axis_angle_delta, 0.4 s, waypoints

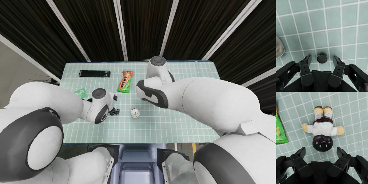R 471 -56 132, 0 0 -100, -20 -98 0, 85. L 307 219 23, -9 0 -100, -9 -100 0, 60. Camera 142 10 876, 38 3 -93, 7 -100 0

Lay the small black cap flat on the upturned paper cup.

right position: 0.0 0.0 0.0
left position: -0.1 0.0 -0.1; rotation: 0.43 0.87 -0.23 0.3; gripper: 6.0
